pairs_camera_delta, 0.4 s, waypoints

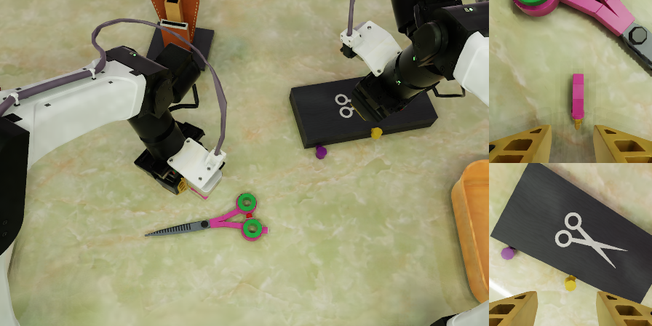R 208 -107 680, -9 11 99, 75 -65 14, 41. L -96 24 732, 25 57 78, -59 73 -35, 29. Camera 707, 4 -42 -91

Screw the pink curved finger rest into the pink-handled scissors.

R: grip=+1 | L: position x=+3 y=+12 z=+13 rotation rx=-1.1 ry=-0.7 rz=+0.9 grip=-1
